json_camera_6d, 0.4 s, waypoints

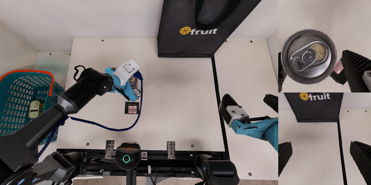R 281 19 367, 1 -56 83, 100 0 -2, 94. L -39 -34 620, 34 -3 94, 65 73 -21, 78. Camera 844, -1 -28 -96
{"right": {"position": [0.281, 0.019, 0.367], "rotation": [-0.013, -0.828, -0.560, 1.000, -0.004, -0.017], "gripper": 0.094}, "left": {"position": [-0.039, -0.034, 0.620], "rotation": [0.679, -0.685, -0.265, 0.652, 0.728, -0.211], "gripper": 0.078}}

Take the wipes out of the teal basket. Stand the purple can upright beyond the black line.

{"right": {"position": [0.166, -0.019, 0.409], "rotation": [-0.242, -0.844, -0.479, 0.925, -0.349, 0.149], "gripper": 0.094}, "left": {"position": [-0.082, -0.032, 0.555], "rotation": [0.654, -0.725, -0.215, 0.688, 0.689, -0.229], "gripper": 0.079}}
